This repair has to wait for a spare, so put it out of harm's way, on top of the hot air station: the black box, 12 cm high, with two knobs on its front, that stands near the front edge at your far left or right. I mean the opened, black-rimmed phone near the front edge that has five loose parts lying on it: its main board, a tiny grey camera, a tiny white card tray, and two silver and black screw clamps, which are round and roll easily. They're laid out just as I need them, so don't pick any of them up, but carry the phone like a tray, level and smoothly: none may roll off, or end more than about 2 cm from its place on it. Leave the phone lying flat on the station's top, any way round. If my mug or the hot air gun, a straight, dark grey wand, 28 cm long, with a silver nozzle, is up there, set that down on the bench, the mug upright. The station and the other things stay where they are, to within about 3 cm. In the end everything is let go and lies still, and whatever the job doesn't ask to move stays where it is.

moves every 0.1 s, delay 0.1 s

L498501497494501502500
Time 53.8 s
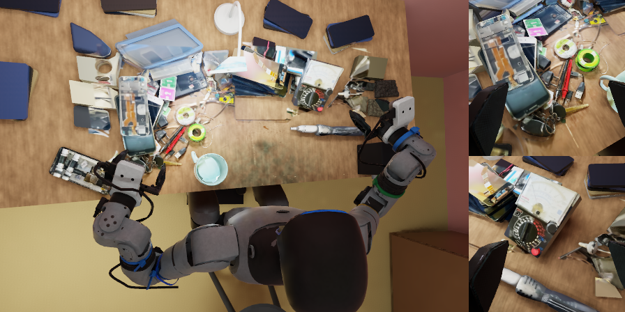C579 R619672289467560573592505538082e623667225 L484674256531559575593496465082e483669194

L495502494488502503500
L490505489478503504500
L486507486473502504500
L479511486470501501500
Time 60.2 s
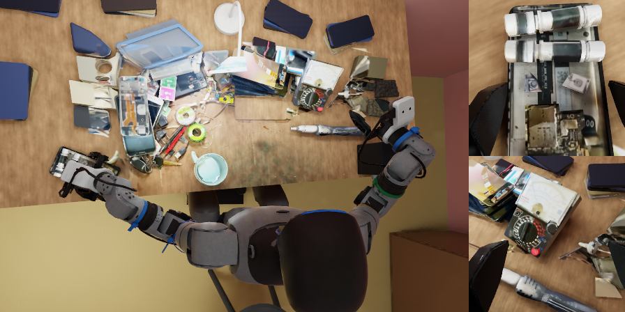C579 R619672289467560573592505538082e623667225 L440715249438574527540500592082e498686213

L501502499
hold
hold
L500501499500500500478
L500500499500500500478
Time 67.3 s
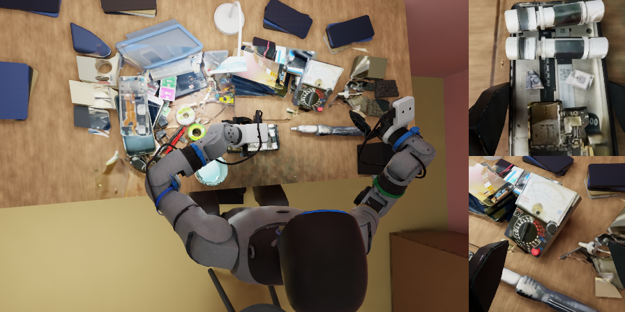C579 R619672289467560573592505538082e623667225 L558714271569572502504499400077e494671243

L500503505
L499503504
L499503504
L499502504
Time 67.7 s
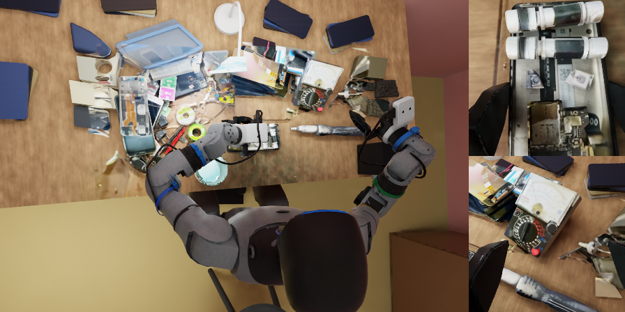C579 R619672289467560573592505538082e623667225 L559714271570572503504500400077e494672242

L499502503
L499502503
L499502503
L499502503
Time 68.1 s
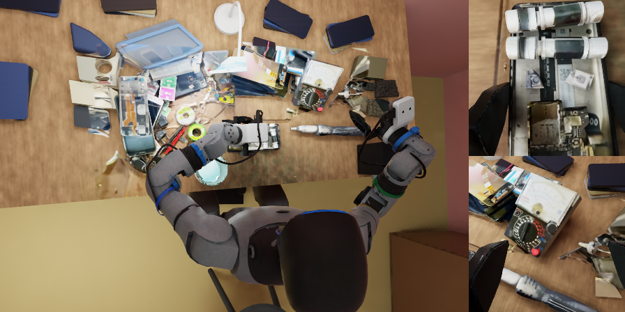C579 R619672289467560573592505538082e622667225 L559714271570572503504500400077e494672242

L498502503
R493504500500498499500 L498499503499498502514
R487508499500496499500 L499496503499499501505
R469517497500490497500 L498493503
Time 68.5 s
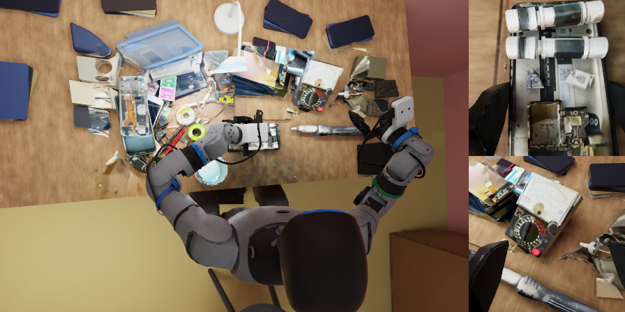C579 R617673288465560572591505540082e621669225 L558715271569573502504499400080e494671243

R456523495500484496500 L500488504
R444527492499476495500e491512491 L501479504
R440528489499470495500e495507492 L504471504
R436528486497464497500 L498467510
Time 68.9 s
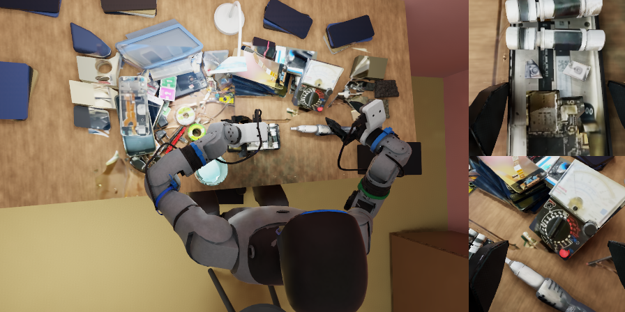C579 R598683285450564558576501565082e618673223 L557710271567574502505498400081e492669243

R437526485498463498500 L490469515
R440526484497463498500 L473471523
R441525483497463497500 L462471527501500497500
R441526481497463497500 L450474527502499495500
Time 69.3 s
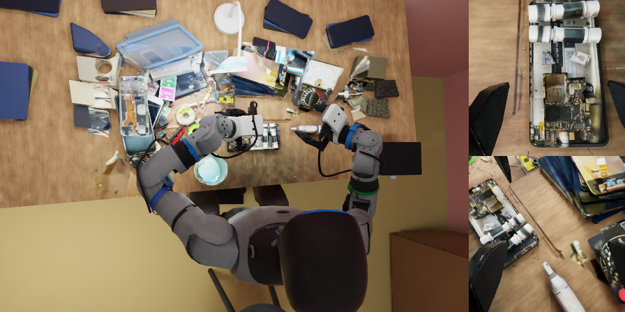C579 R580691280434567534547501588082e617673225 L547704276566575501506497400081e487664243

R441528479497464496500 L445475523502498494500
R445530480499467496500e489500522 L447478515503496492500
R448532482500470496500e486500523 L452480511504495492500e483494478
R463528486500479497500 L468483509505495492500e489499483
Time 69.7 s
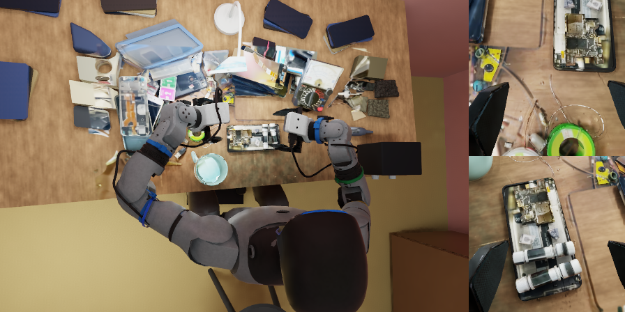C579 R560702273430572503505501600082e613674231 L525701279570571503511494401081e479659236

R475523490499487499500 L478483512506495494500
R489513495500495500500 L489485512506497497500
R494504499 L496489509504498498500
R496499500 L500491507503499498500
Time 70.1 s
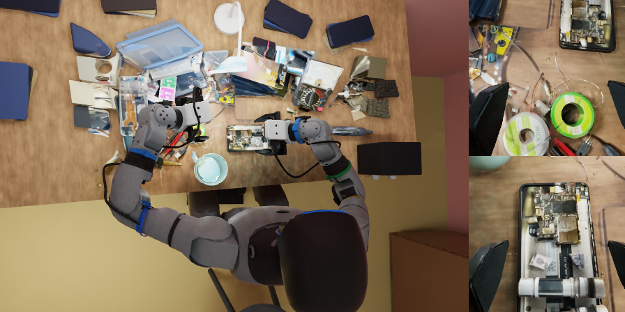C579 R556707271431572497498502600082e610674234 L521699280571570507514497401081e478658233

R497499500 L500491507503499498500
R497498500 L500491507503499498500
R497498500 L500492506503499498500
R498498500 L500493505
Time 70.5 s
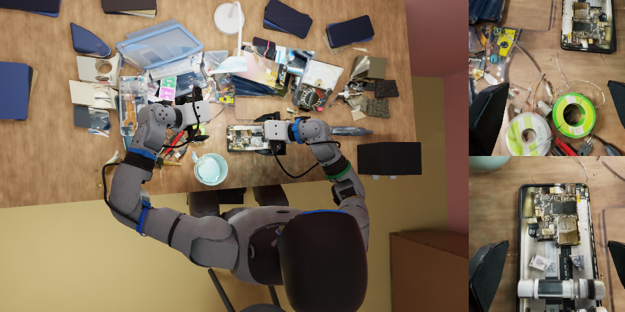C579 R556707271431572497497502600082e610675233 L521698281572569509514498401081e478658233

R498499500 L500496503
R498499500 L500498502
hold
hold
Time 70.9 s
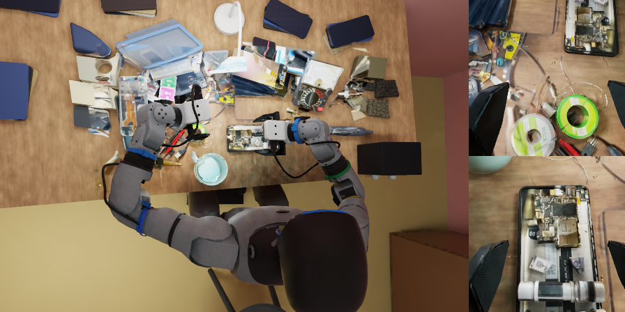C579 R555707271430572497497501600082e611675232 L521697282572568510514499401081e478658233

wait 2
R501504499505498499500
R503509497510496499500
R503511497511497500500
R502510499509498500500
R500508501505499500500
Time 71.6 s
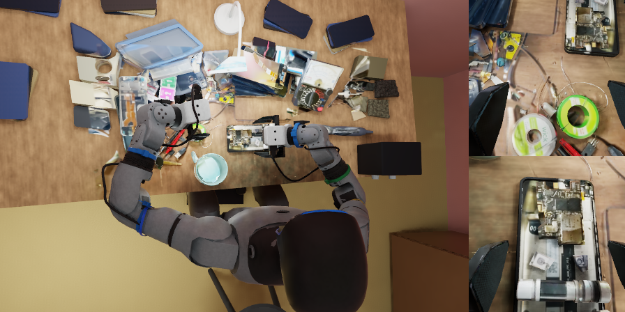C579 R556710270430572503495491599082e611676230 L521697282572568510514499401081e478658233

R501509500
R501509499
R501508499
R501506502
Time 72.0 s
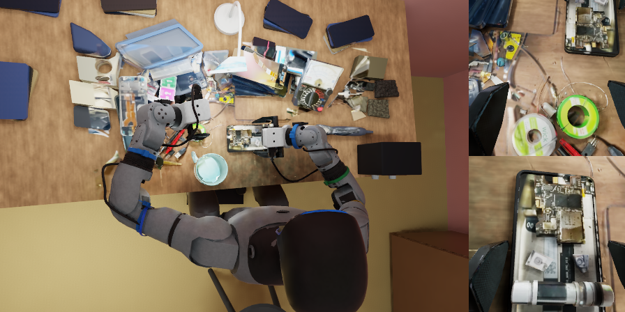C579 R556712271430572504494488599082e611676230 L521697282572568510514499401081e478658233

R501504504
R501504504496500500500
R500504502493500500500
R501505499490500500500
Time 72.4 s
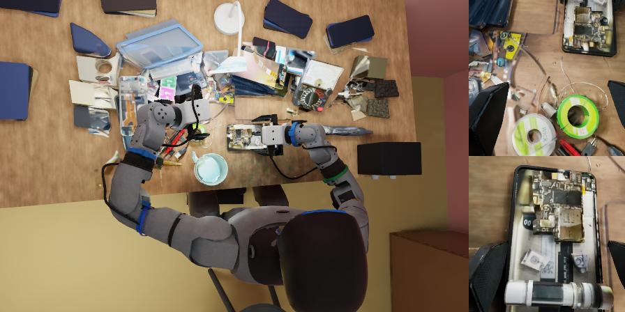C579 R556713272431572502494491599082e610676231 L521697282572568510514499401081e478658233

R501506497488500500500
R501505497491501500500
R500503498495501500500
R500501498
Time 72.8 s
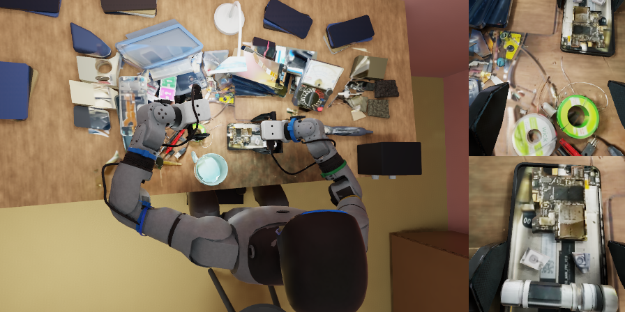C579 R556714273431573497495500600082e609675234 L521697282572568510514499401081e478658233

hold
hold
hold
R500500499499500500478
